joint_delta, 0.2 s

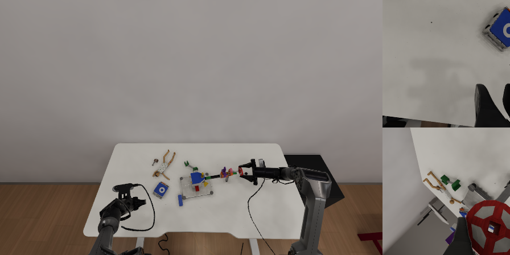R joints -12 136 -69 85 64 -24, 425 -197 109, 29 85 -44, -70 -13 -70, 52. L joints 22 67 -23 -22 27 30, 223 360 186, 41 0 -91, 15 -99 7, 20. Camera -49 76 1019, 67 2 -75, 1 -100 -2

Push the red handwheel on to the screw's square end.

R503496501505498497459 L500500500500500500499
